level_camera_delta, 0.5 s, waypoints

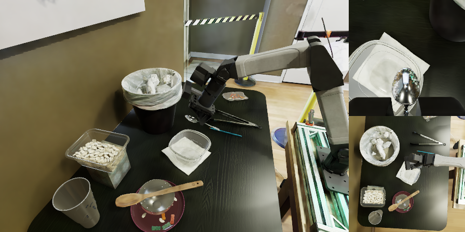R 101 476 574, -44 89 6, 14 0 99, 3. Camera 637, -2 61 80, 100 4 0

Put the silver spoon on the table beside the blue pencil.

R550545555496524481497
